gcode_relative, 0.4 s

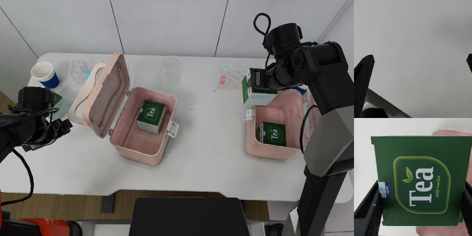R 402 -246 207, 40 4 -92, -1 -100 -4, 69. L 268 375 114, 31 31 -90, 62 -78 -6, 99. Camera 2 9 776, 46 -1 -89, 1 -100 2

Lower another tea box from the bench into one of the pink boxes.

T1 G91 G1 X-5.3 Y-51.6 Z-7.0 A-1.3 B3.2 C-5.3 S66.5
T2 G91 G1 X90.8 Y40.0 Z4.1 A-4.0 B1.9 C12.8 S100.0
